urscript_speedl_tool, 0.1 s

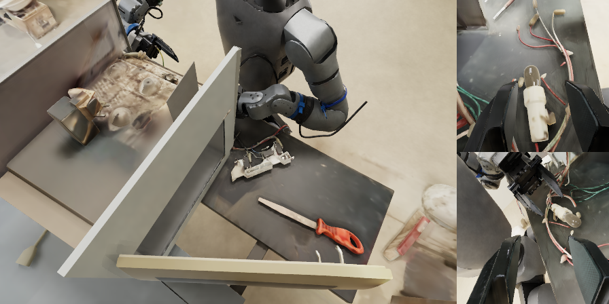R -151 489 509, 76 25 -60, -59 64 -49, 40. L -61 536 429, -79 43 43, 48 1 88, 39. Camera 581, 1 89 46, 100 -1 0

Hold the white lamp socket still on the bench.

speedl(in_tool([0.000, 0.000, 0.000, 0.00, 0.00, 0.00]), a=5) # right
rq_move(131) # right
speedl(in_tool([-0.058, 0.010, 0.055, -0.07, -0.02, -0.07]), a=5) # left
rq_move(145) # left
